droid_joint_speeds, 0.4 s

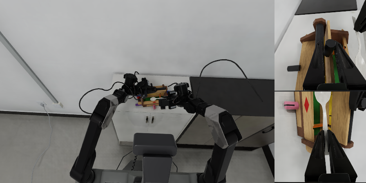R joints 25 111 -77 8 11 -78, 415 -98 128, 54 50 -68, 74 11 67, 8. L joints -27 135 -99 -15 -47 32, 466 -41 141, 23 -94 -26, -96 -17 -22, 17. Camera -84 50 927, 56 2 -83, 3 -100 0

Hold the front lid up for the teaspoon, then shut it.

[0.07, 0.14, -0.23, 0.12, 0.00, -0.14, 1.00, 0.00, 0.00, -0.01, -0.01, 0.00, -0.01, 0.84]
